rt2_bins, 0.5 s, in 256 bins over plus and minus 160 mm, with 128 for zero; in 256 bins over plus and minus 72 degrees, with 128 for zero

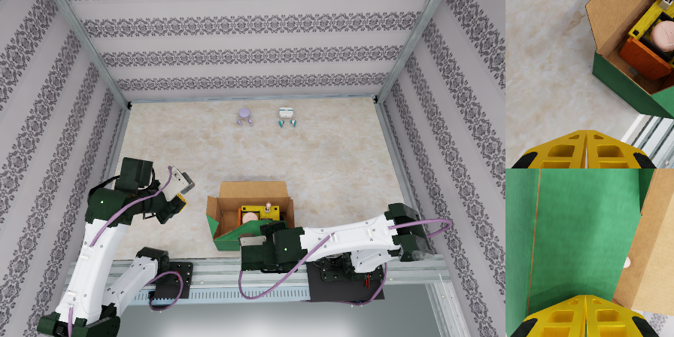R 92 -46 153, 62 10 -78, 75 19 63, 0. L 157 209 231, 34 -44 -83, -79 -62 1, 0. Camera -151 2 956, 49 0 -87, -2 -100 -1

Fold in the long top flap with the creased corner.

0 123 125 139 127 128 128 255 128 128 128 128 128 128 255
